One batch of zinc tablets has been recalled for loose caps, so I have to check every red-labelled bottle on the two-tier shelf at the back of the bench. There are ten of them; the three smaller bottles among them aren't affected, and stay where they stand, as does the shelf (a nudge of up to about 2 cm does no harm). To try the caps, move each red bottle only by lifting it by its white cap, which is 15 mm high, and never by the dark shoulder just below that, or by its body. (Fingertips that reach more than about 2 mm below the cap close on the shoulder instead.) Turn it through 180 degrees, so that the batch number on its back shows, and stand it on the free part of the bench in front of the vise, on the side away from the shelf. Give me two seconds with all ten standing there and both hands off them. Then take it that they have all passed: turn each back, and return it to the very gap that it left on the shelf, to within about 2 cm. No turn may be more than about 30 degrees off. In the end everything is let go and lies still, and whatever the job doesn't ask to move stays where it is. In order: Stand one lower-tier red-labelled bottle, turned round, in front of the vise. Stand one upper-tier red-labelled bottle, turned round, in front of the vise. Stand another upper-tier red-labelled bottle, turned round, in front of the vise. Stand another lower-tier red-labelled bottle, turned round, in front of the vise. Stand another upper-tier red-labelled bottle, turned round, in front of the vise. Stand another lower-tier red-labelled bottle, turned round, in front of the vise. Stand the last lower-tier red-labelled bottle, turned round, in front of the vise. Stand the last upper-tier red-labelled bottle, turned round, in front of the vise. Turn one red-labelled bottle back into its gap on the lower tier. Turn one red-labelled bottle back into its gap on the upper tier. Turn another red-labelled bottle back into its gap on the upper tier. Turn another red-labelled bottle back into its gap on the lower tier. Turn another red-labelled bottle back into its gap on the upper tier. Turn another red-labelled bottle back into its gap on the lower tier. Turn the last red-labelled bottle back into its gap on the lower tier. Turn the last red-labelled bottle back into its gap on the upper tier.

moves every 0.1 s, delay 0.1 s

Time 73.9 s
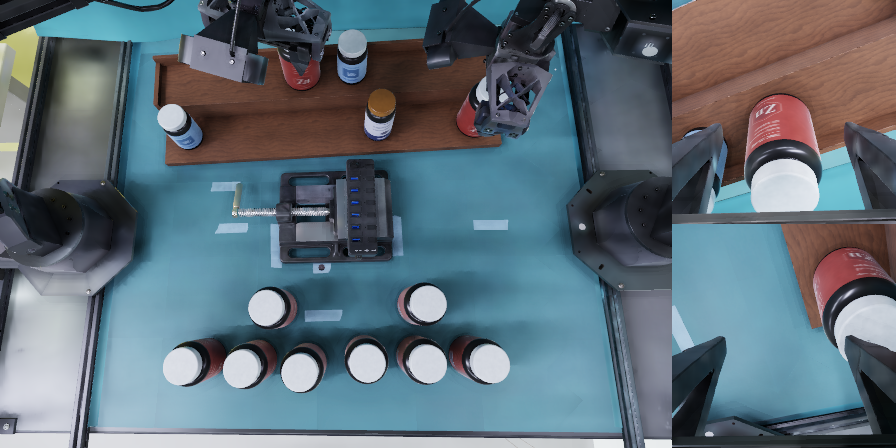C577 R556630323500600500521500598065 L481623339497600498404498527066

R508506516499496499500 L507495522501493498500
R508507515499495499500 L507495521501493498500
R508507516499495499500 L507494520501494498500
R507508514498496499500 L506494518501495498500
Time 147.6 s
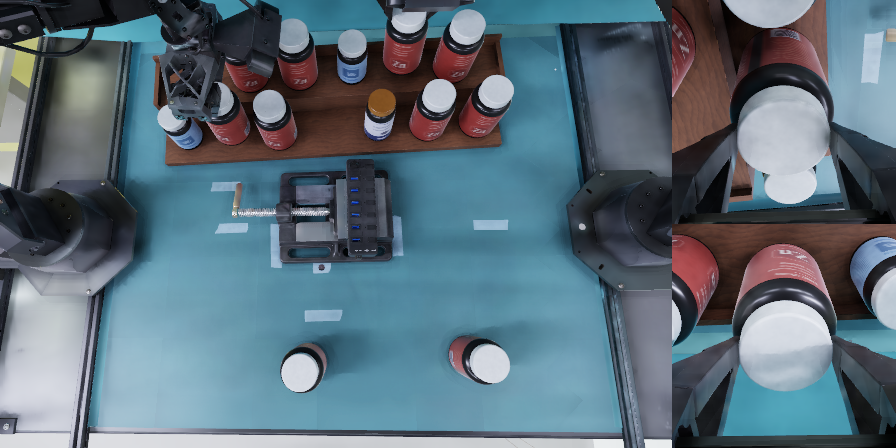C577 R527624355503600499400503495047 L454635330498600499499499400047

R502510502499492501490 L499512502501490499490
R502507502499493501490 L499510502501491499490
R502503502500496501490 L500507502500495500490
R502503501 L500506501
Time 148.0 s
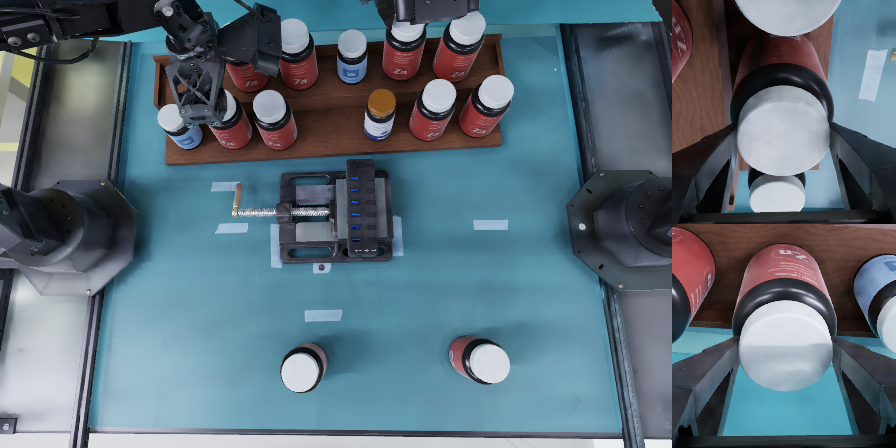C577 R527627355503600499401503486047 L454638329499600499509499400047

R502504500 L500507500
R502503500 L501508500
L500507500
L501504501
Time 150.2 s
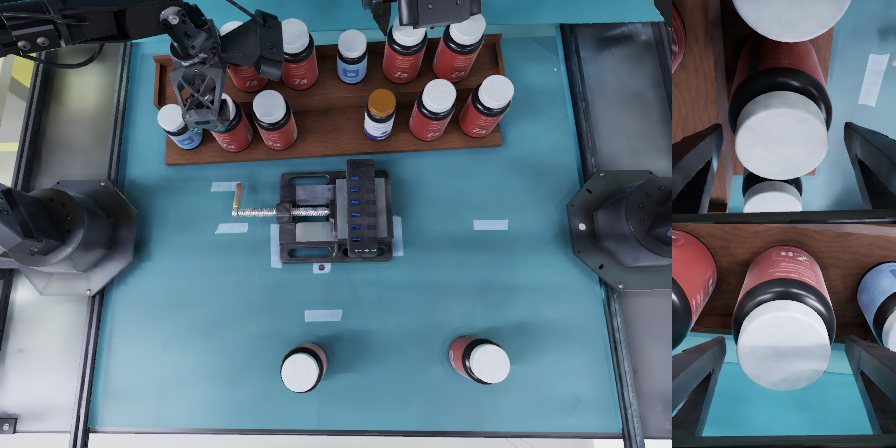C577 R527627355503600498401502485065 L453640329497600498512498401065

R504474475501490501500 L509471485502491498500
R506475463501488502500 L513474477502490497500
R506481455501487501500 L514479473502490497500
R504489466501491501500 L510485482502494497500
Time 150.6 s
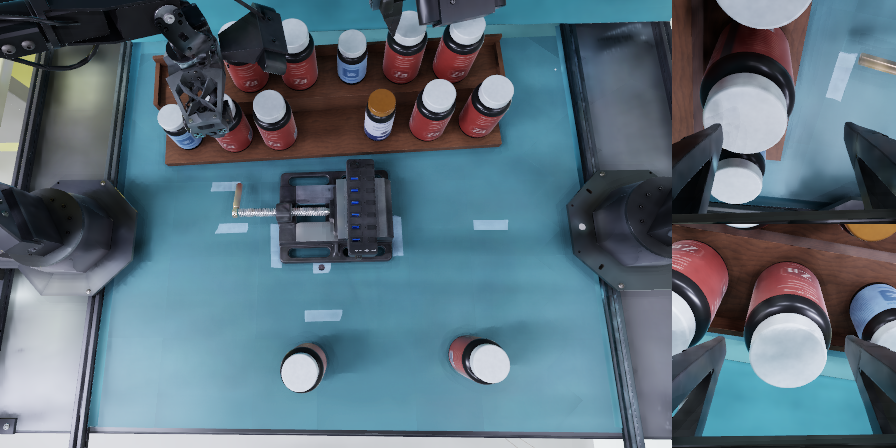C577 R529621346503600498404502474065 L456634321496600498525499403066

R505493467501491501500 L510488482502494497500
R507496463500490501500 L510490479502491498500
R505495470501492501500 L509490483502493498500
R504496466501491501500 L509492480502494498500
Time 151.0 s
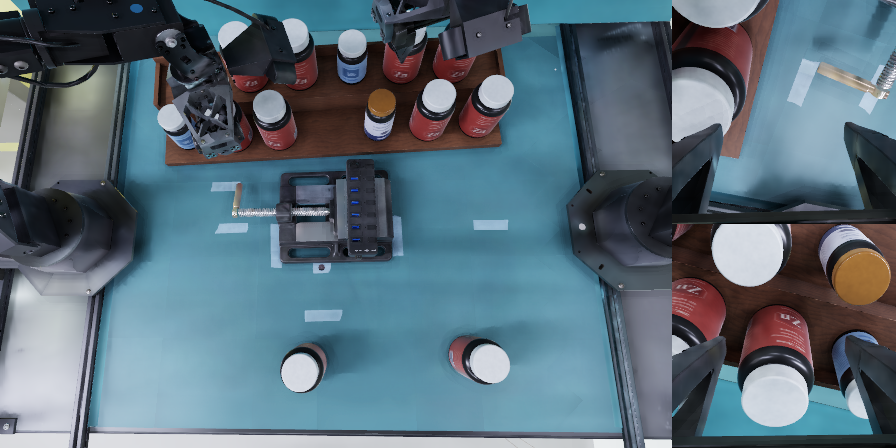C577 R531619336502600499407502464065 L459633314496600498534499406066

R507497462500489500500 L509492478501491498500
R506497469500491500500 L508492483502494497500
R506498467501491500500 L508493480501494498500
R508499463501490500500 L509494477501491498500
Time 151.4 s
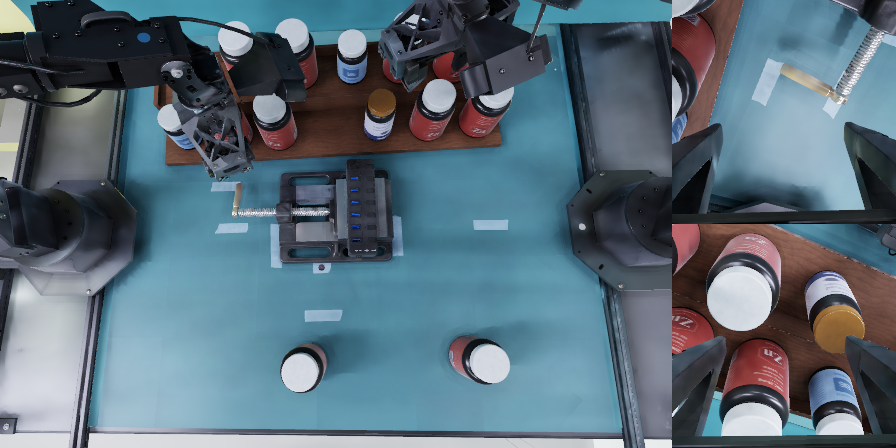C577 R533619326503600499411502455065 L461632307497600499543500410066

R505498470501491501500 L507494482501494498500
R506499467500491500500 L508495479501494498500
R508500464500490500500 L510495477501491498500
R506500470500491500500 L508494482501494498500
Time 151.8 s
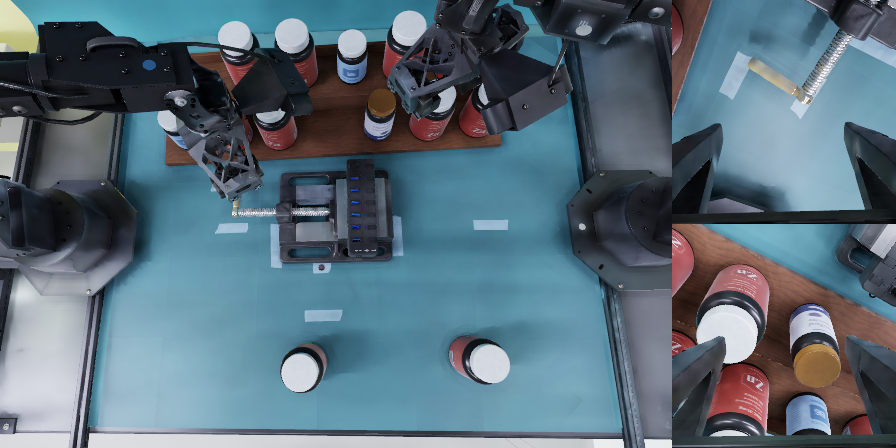C577 R535619315502600500416502446065 L464632299496600499553501415066

R506500467500491500500 L510494480501495498500
R508501464500490500500 L512494478501491498500
R506500469500492500500 L510495482501494498500
R507500467500491500500 L510496480501494499500
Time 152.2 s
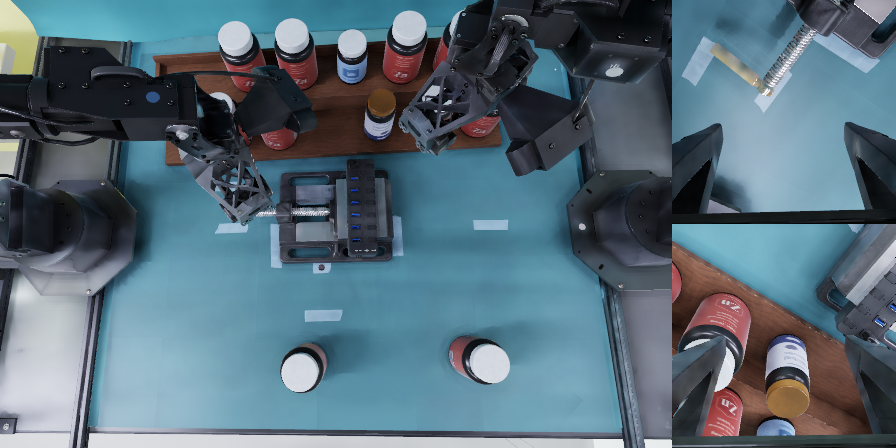C577 R537618304502600500422501437065 L466631291497600499560501420066

R509501464500490500500 L512496477501491499500
R507501470500492500500 L511496483501494499500
R507502467500492500500 L511496480501494498500
R508502464500491499500 L513496477501491498500
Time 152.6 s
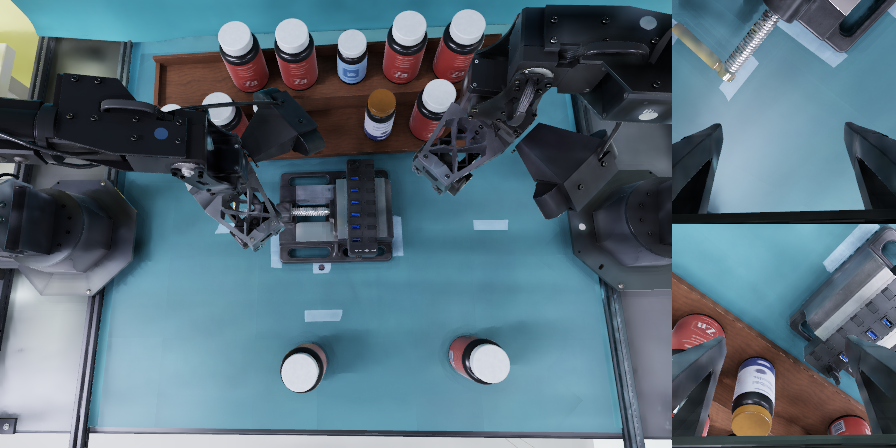C577 R539618295502600500428501430065 L468631284497600499568502427066

R506502472500492499500 L510496483501494498500
R507502470500491499500 L511496480501494499500
R509502467500491499500 L512497477501491499500
R510502460500489500500 L514497471501490499500
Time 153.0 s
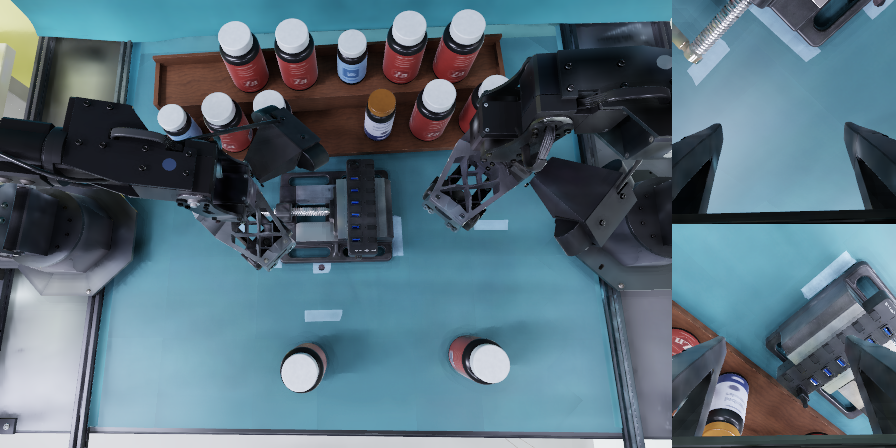C577 R540618285502600500436501423065 L471632276497600500576502435066

R511502457501487499500 L514496468501490498500
R510502458500487499500 L515496469501490498500
R510502459500487499500 L515496470501490499500
R510503460501488499500 L515496469501489499500
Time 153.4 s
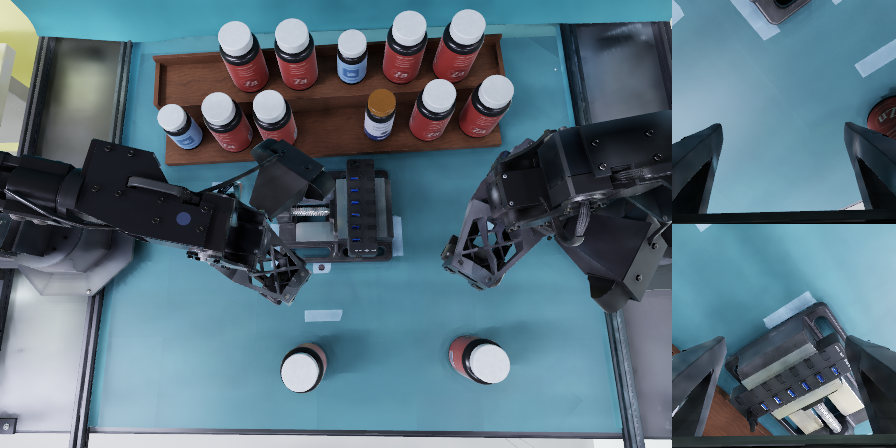C577 R543618270502600500449501414065 L475632264497600500584503447066

R511503460501488500500 L514496469501489498500
R511505460501488500500 L514496469500490498500
R511507459500488499500 L514496469500490498500
R510511459500488499500 L514498469501489499500
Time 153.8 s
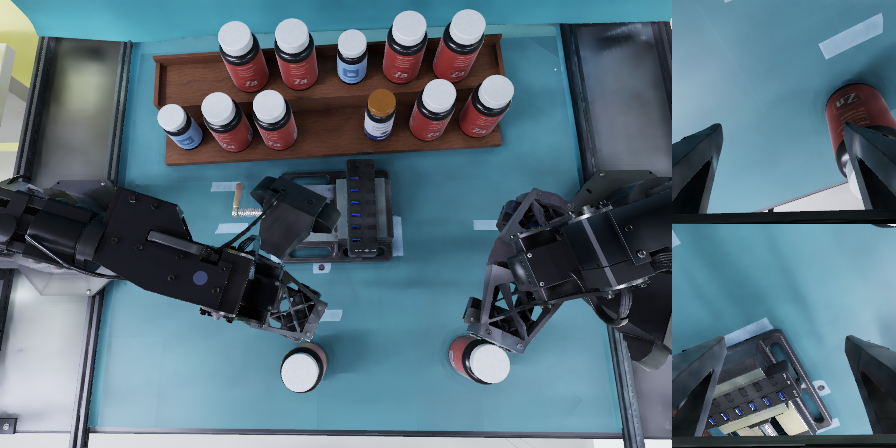C577 R546618257501600500462501407065 L479632253497600500592503460066

R510515459501488499500 L514498469501489499500
R507513472501492499500 L510497479500494498500
R507517473501492498500 L510497481500494498500
R507522471501491498500 L512499479500492498500
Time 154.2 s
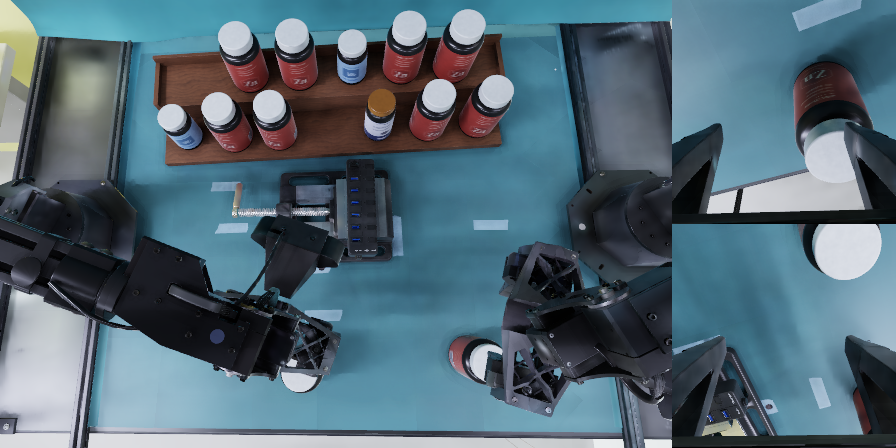C577 R548621246500600500473500404065 L482633244497600501595503470066

R506520475501492499500 L509498482500493498500
R507522479501492498500 L508498481500495498500
R506523484501493498500 L509499483500494498500
R506524484501494498500 L508499484500494498500
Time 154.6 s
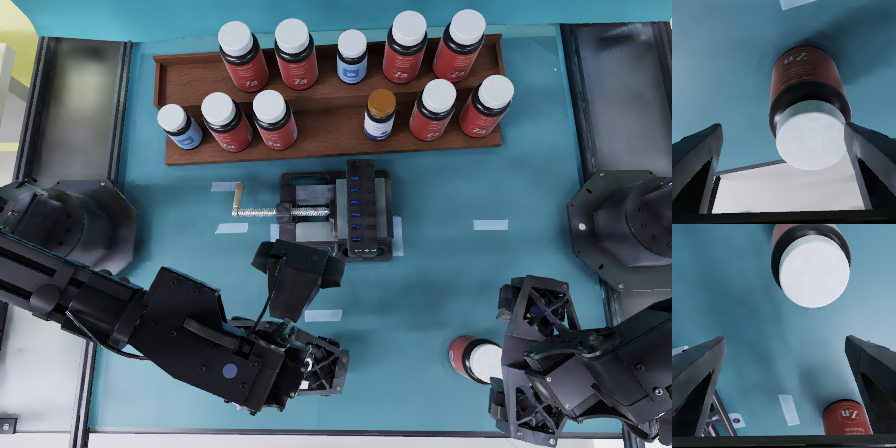C577 R549627238501600500482500402065 L485635237497600501598503479066

R506521485501494499500 L507498486500496498500
R506519489501495499500 L506498489500497498500
R505518494501495499500 L506499492500497498500
R505516497502496498500 L506498494500498498500
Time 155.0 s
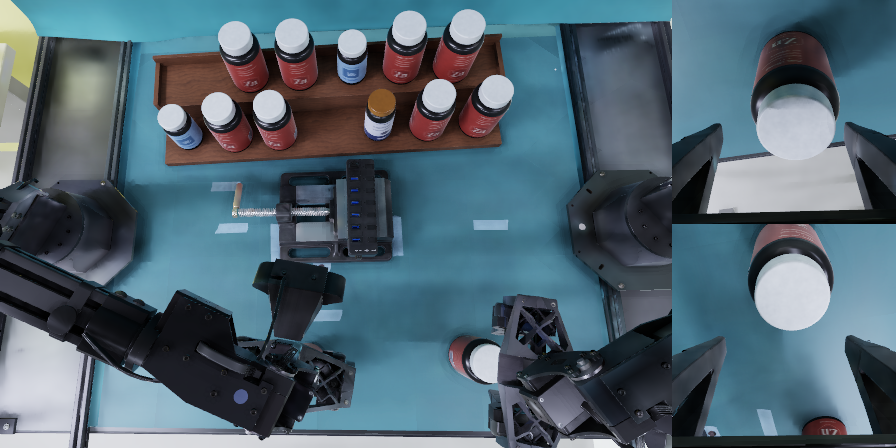C577 R550632235500600500487500401065 L486637233496600501599504485066

R505515497502497498500 L505498495500498498500
R505515497502497498500 L505498495
R504515497501496499500 L505499494500498498500
R504514497501497499500 L505497495
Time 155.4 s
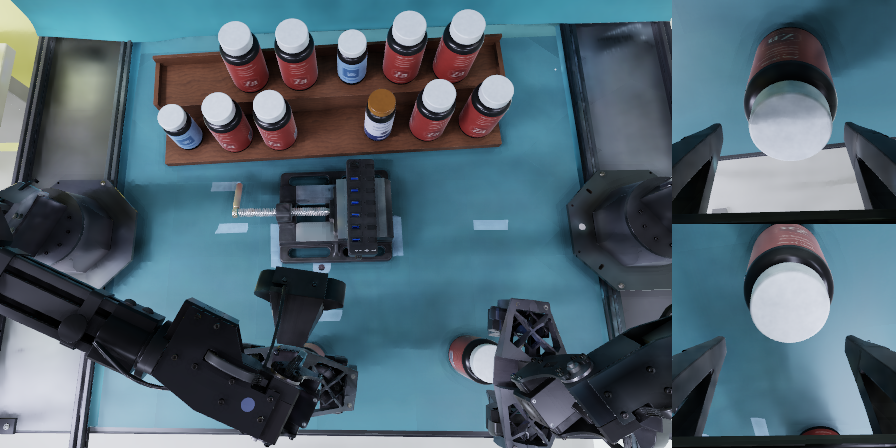C577 R550635234501600500489500401065 L486639232496600501599504487066

R505511498501498499500 L504496497
R505508498 L503494499
R505506498 L503493499
R505506498502498498500 L503493499
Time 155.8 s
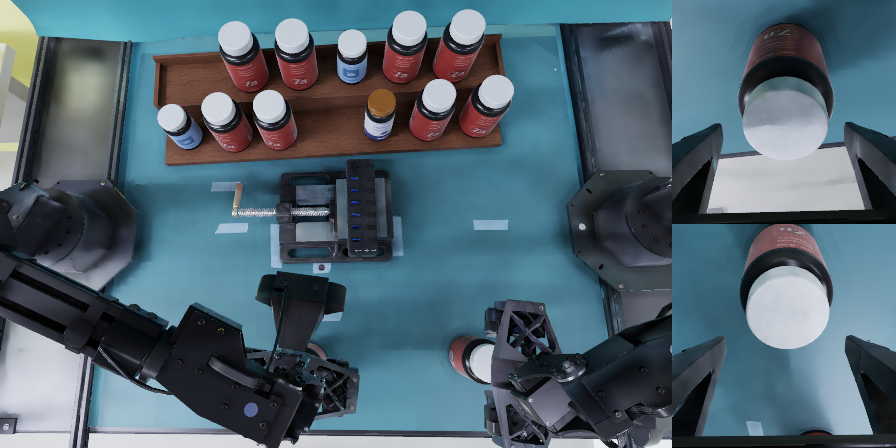C577 R550636234500600500490500401065 L487639231496600501599504488066

R505506498 L503493499
R504504499 L502495500
R502503500 L501496500
L501496500
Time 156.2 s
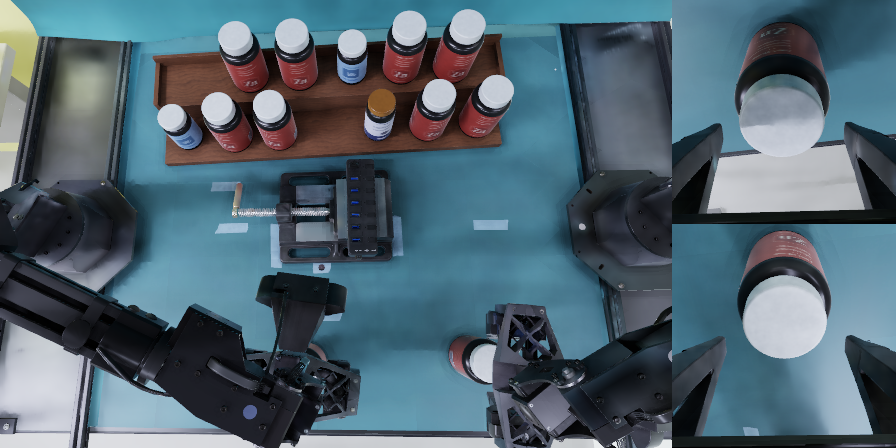C577 R551637233501600501491501400065 L487639231497600501599503488066

L501497500
L500497500
L500497500
L500498500
L500498500
L500498500
L500498500
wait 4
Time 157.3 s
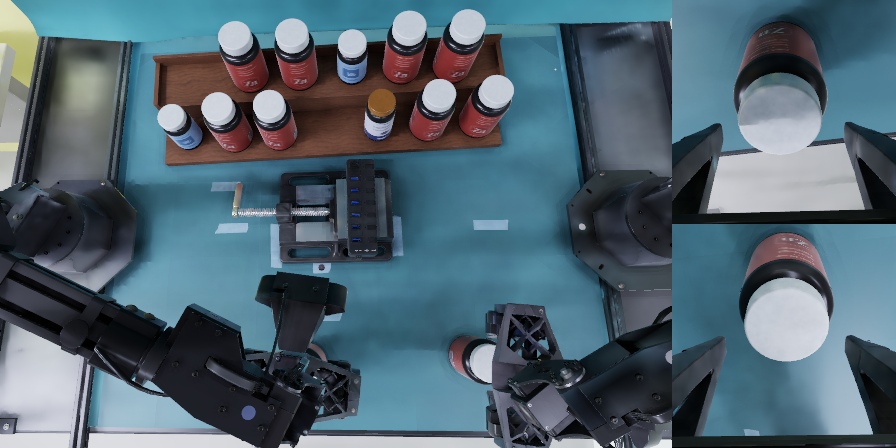C577 R551638233502600502491502400065 L487638231498600501599502488066

hold
R500504499 L500504500
R501508499 L499507499
R501510500 L498509499
R502510500 L497512501
R501510500 L496512501
R502510500 L497513501
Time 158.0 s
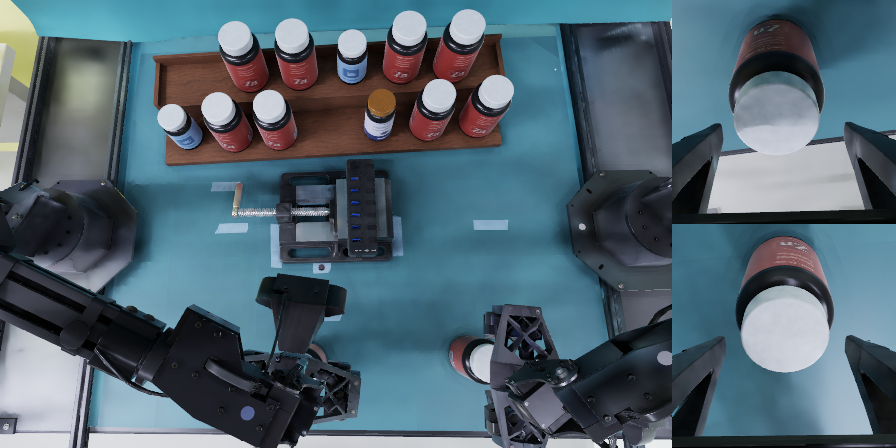C577 R551641233502600502492502400065 L488640230499600500599501487066

R502510501 L497513501
R501506500 L496512501
R501503500 L496511502
R501502500 L496509502
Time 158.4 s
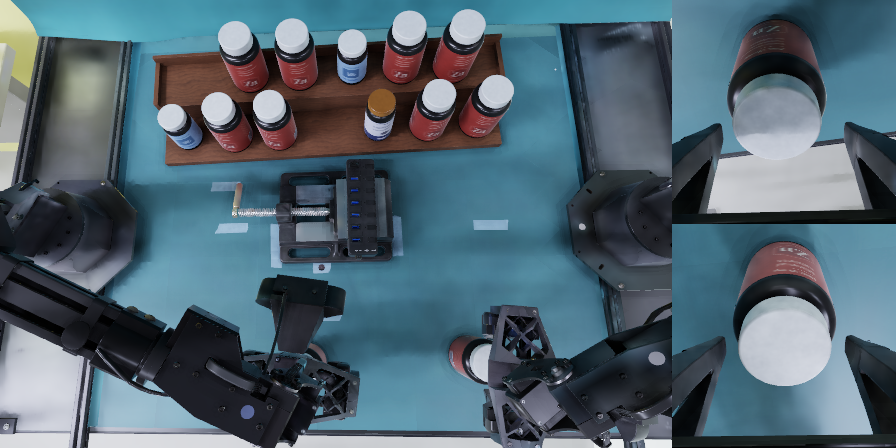C577 R551643233501600502492502400065 L488641230500600500599500487066

R501502500 L497509502
L497508502
L497508502
L498507502
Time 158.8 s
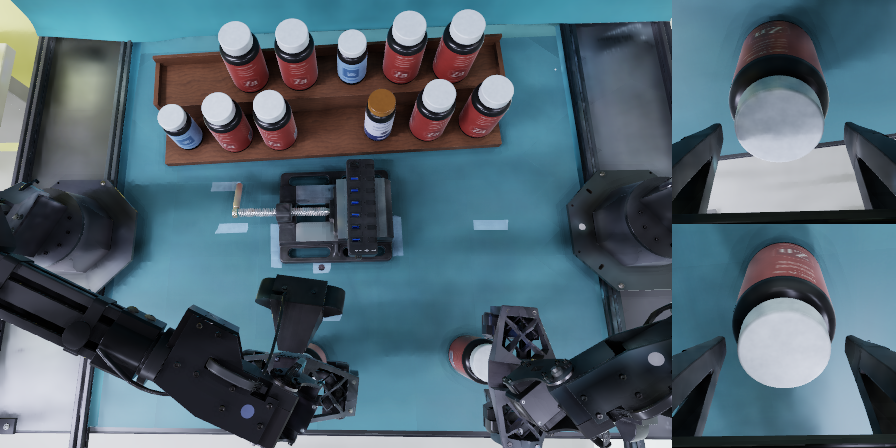C577 R552643233502600502492502400065 L487641230499600500599501487066

L499506501
L500505500
L499505500
L500503500
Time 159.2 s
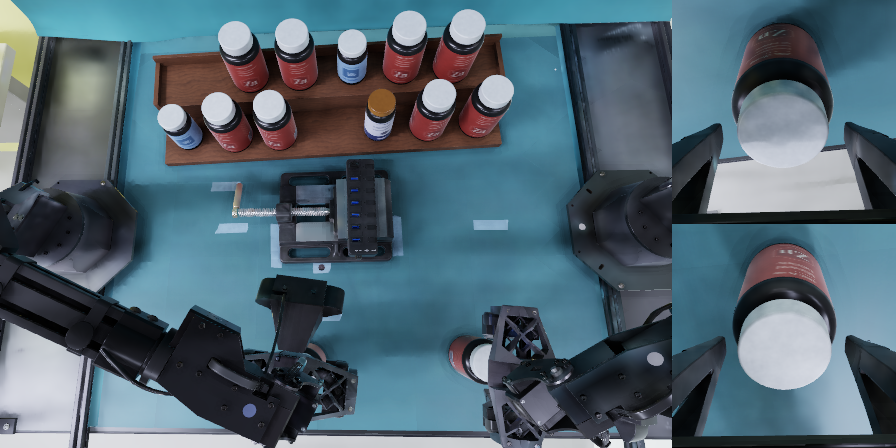C577 R552643233502600502492502400065 L487642230498600501599502487066

hold
hold
hold
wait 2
R500500500499500500469 L501500501500500500470
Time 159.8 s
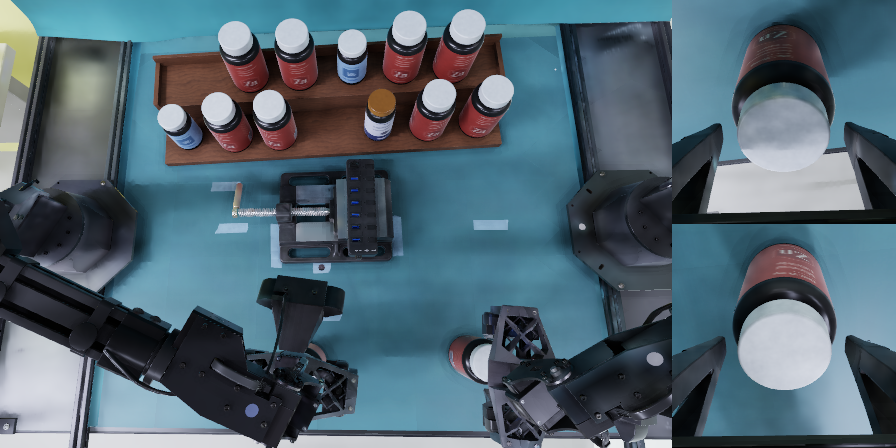C577 R552643233502600502492502400065 L487643230498600501599502487066

R500500501500500500469 L500500500500500500470
R499500501500500500482 L500500500500500500481
R499499501500500500487 L500499500500500500488
R499500501500500500487 L500500500500500500488
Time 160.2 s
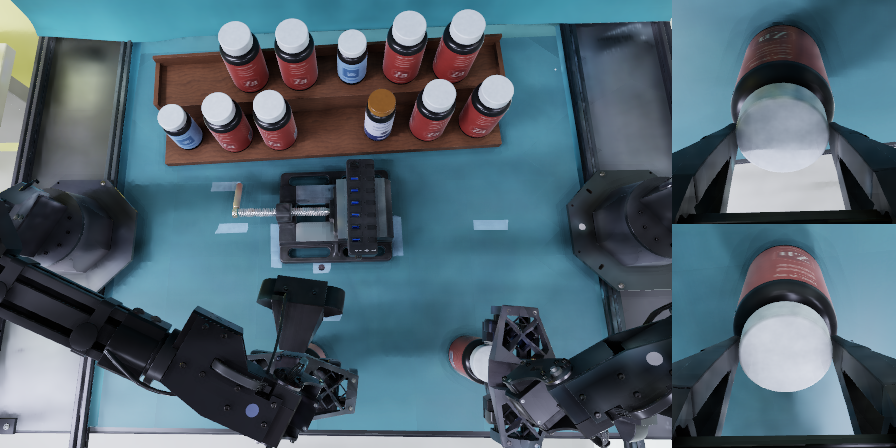C577 R552643233502600502492502400049 L487643230498600501599502487048

R499499501500500501487 L500499500500500500488
R499493501 L500492500
R499486501 L500486500
R498473503500509500490 L500472502500508499490
R494461504499518502490 L501459504499517498490
R489456509498522503490 L499448511498522498490
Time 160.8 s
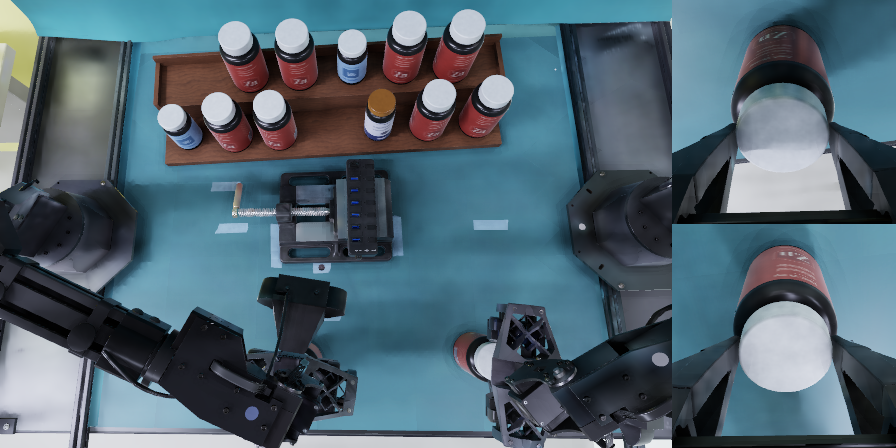C577 R553639234504600504482504402049 L486639231495600503597506478048

R485456516498523503490 L497442517498523497490
R482462521498523503490 L495446525498521496490
R482466523498522503490 L493452529498520496490
R486473517498516503490 L494462524498514496490
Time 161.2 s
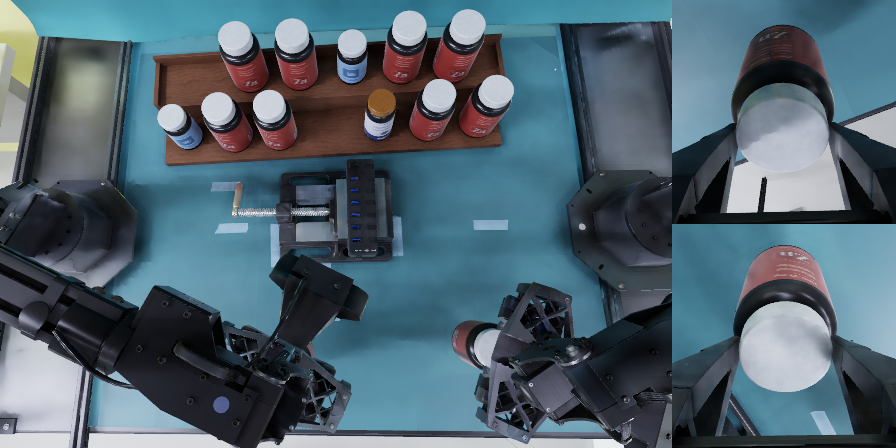C577 R548628241505600503456504410049 L483624237495600502587505451048

R485475518498516503490 L492468527499514497490
R484475520498518503490 L489470531499517498490
R485478519499516503490 L490475528499514498490
R484479521499516503490 L489477531499514498490
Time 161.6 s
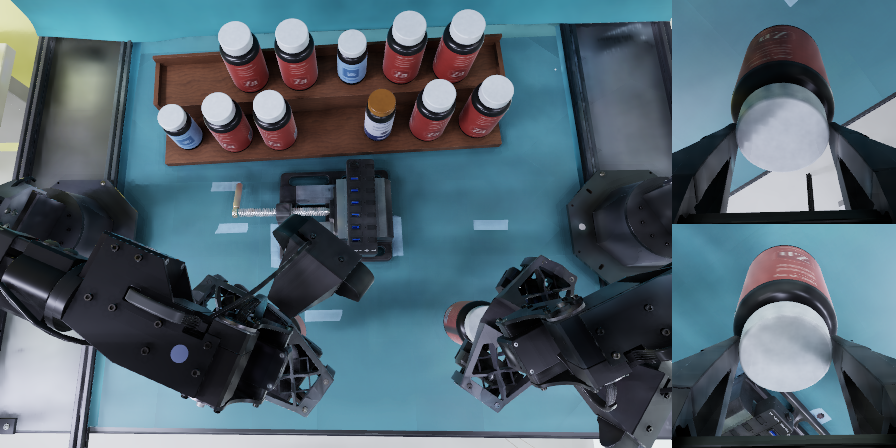C577 R544624248505600502439505421049 L481616246496600502576504435048

R483479523499518503490 L487478533499517498490
R484481520499515503490 L489480529499514498490
R483484523499516503490 L488482531499514498490
R482484524499518503490 L486484534499517498490
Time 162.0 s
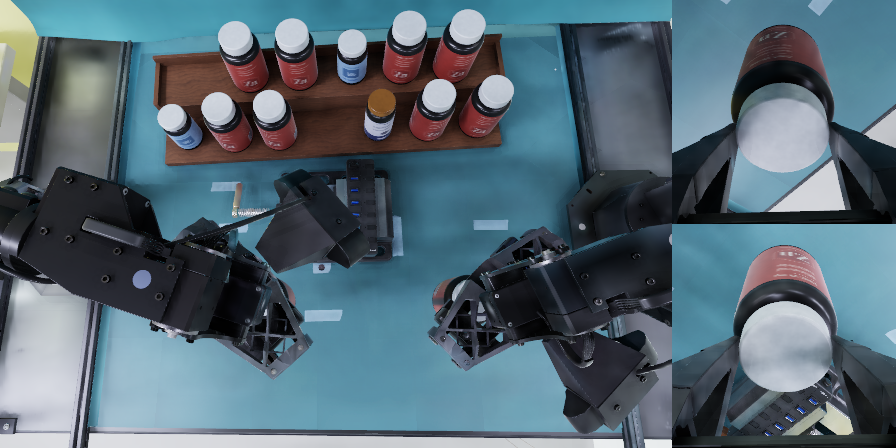C577 R540619255504600501426504433049 L477611256497600501562503422048

R484487521499516503490 L487486530499514498490
R483489523499516502490 L487488532499513498490
R481490525500518502490 L486489535500517498490
R483491522500516502490 L488491530500514499490
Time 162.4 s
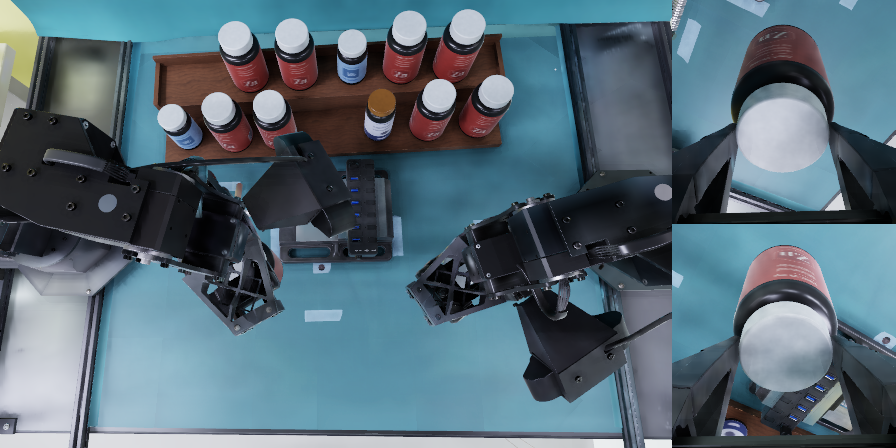C577 R535617263504600501413504450049 L473608267497600501544502410048

R483492525500517502490 L487493532500514499490
R481492527499519502490 L485495535499518499490
R483493522499515502490 L488495528499513498490
R482493525500517502490 L488495529499514498490
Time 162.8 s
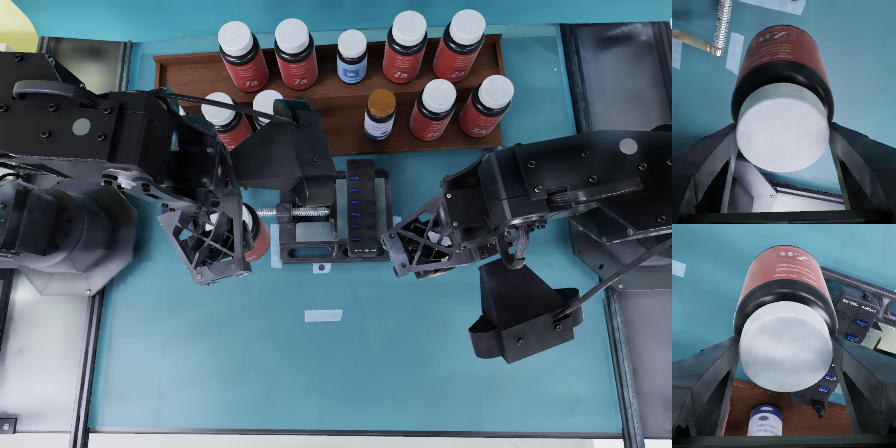C577 R530616273504600500405504469049 L469607279497600501526501404048

R480493528500520502490 L487497531499519498490
R477493533500523502490 L485497536500522499490
R476494538500524502490 L485497539500521499490
R476494538500524502490 L485497537500522499490
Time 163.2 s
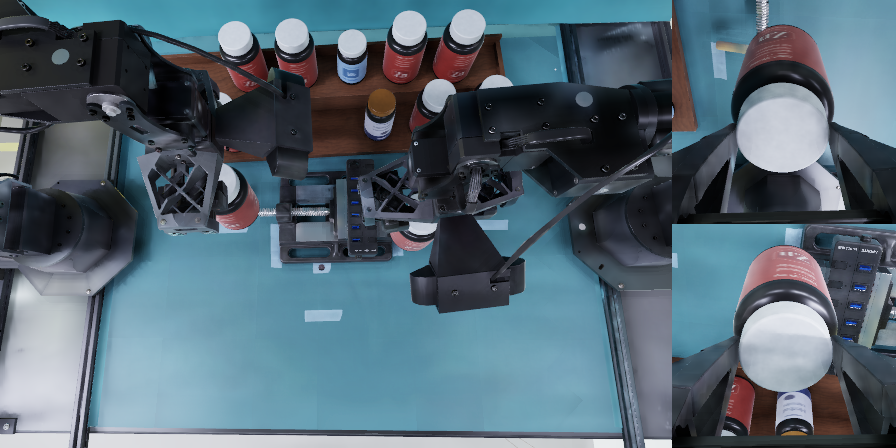C577 R524616283504600500400504495049 L465607290497600500499500400048

R477494537500524502490 L485497537499522499490
R477493536500524503490 L485498536499522499490
R477493536500524503490 L485498535499522499490
R477492537500524503490 L485498534500522499490
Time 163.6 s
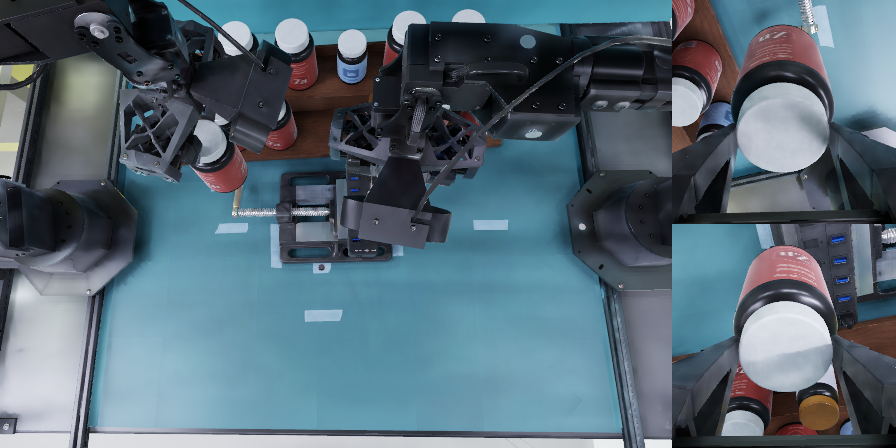C577 R517617295504600499403504524049 L460607304497600500470499405048

R477492536500524502490 L486497533500522498490
R477492536500524503490 L486497534500522498490
R477491537501524503490 L486498535500522498490
R478491536501524503490 L485498535499522499490
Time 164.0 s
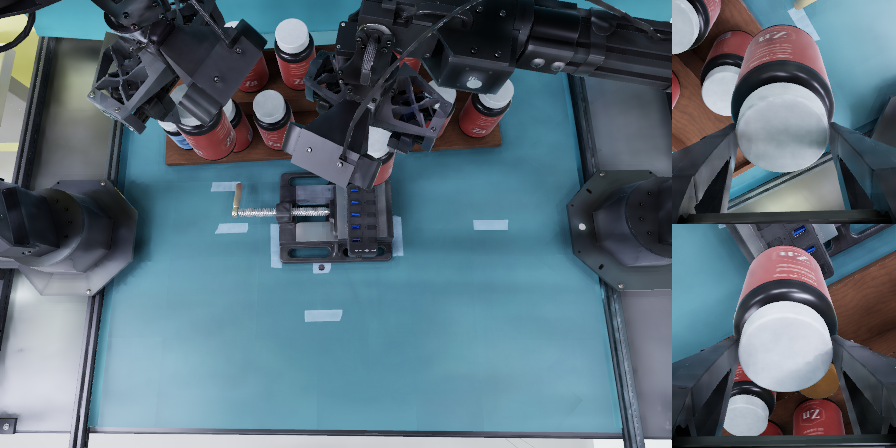C577 R510617308504600498415505552049 L455607316498600500443498418048

R479490534501524503490 L486498535499521499490
R481490532501523503490 L487498536500521499490
R482490530501523503490 L489499537500522499490
R483491528501524504490 L488499539499522499490
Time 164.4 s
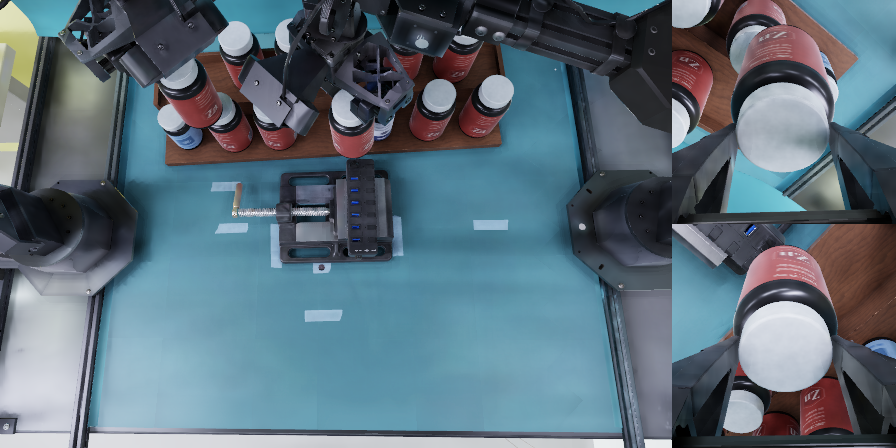C577 R504617319505600498434505575049 L450606328498600499422498438048

R485492527501524504490 L488499540499522499490
R485497525501522504490 L487502541499521499490
R486501525502521504490 L488505540500520499490
R489500519502516504490 L492505531500514499490
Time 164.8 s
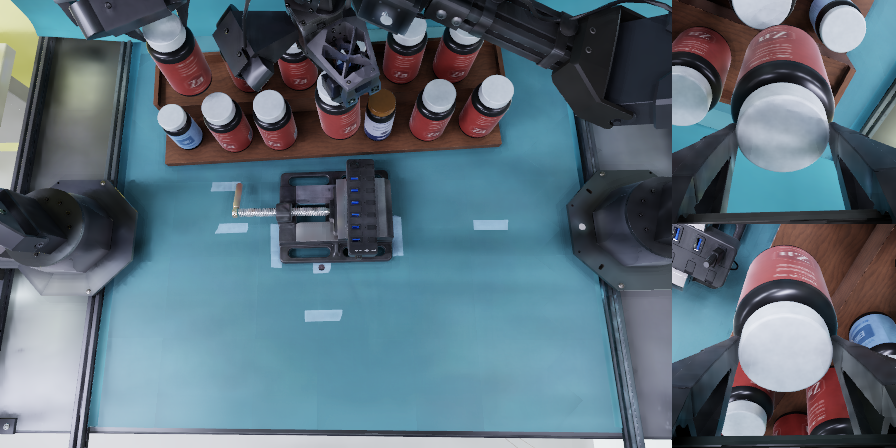C577 R499621327504600497458504590049 L444607342498600499407498463048

R491505515501515503490 L493512528500514499490
R492511514501517503490 L492520528500517499490
R493510511501515504490 L493519525500514499490
R496511508502515504490 L495525514499513500490
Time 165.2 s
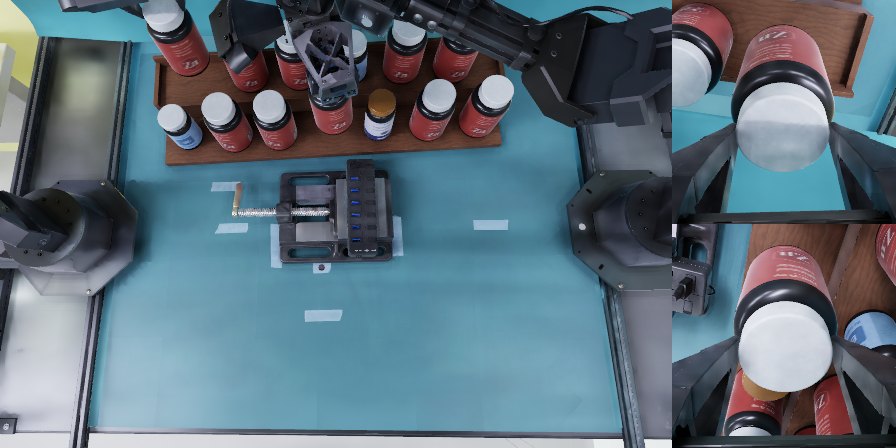C577 R496627331504600497476503597049 L442612351500600500402500481048

R498513505501515503490 L498529505498514500490
R499509502501514503490 L500529501498514500490
R499498502502510504490 L500521500498509500490
R500495502502510504490 L499518500499509500490
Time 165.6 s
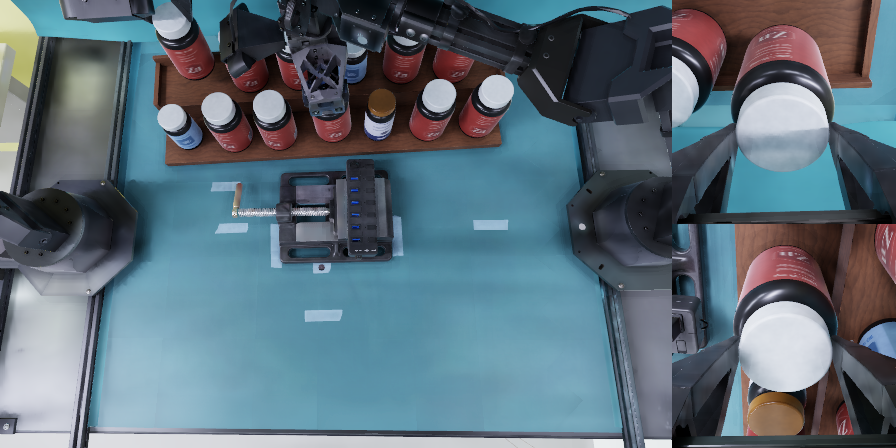C577 R496637332506600497492504600049 L442620353499600499400499496048

R499492502502511505490 L500517499499510500490
R499489502502510505490 L500516499499510500490
R499490502502509505490 L499514499498509500490
R499493502502508504490 L500512499498508500490
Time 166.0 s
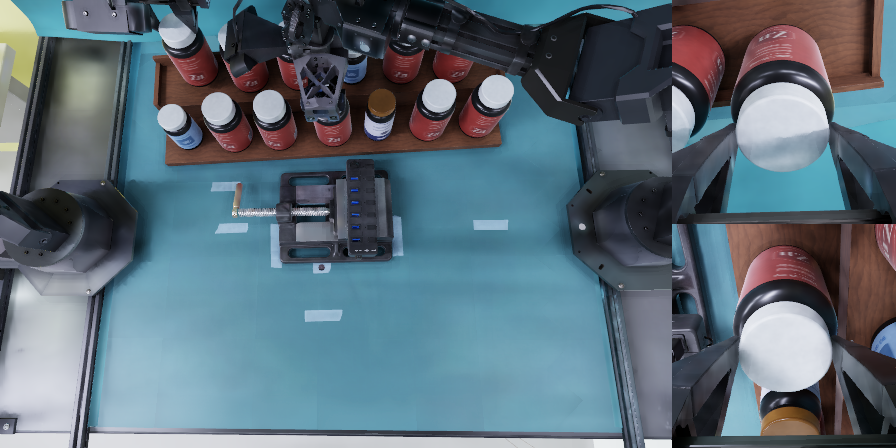C577 R497639331504600497504503600049 L442624352499600499400499508048

R499493502502505504490 L500509499499505500490
R499494502502503503490 L500509498
R499497501501501503490 L500510498
R499500501 L500510497
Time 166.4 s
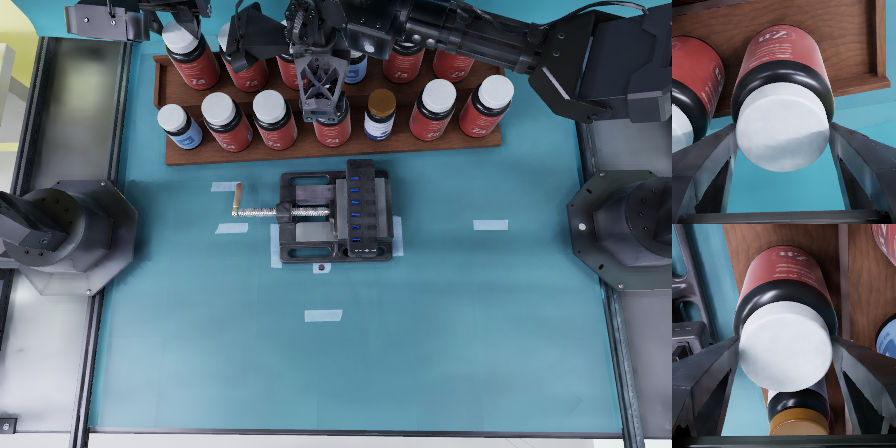C577 R497640331502600497508502600049 L442627352500600500401500512048

L500507498
L501505498
R499499501 L501503499
R499498501 L500503498
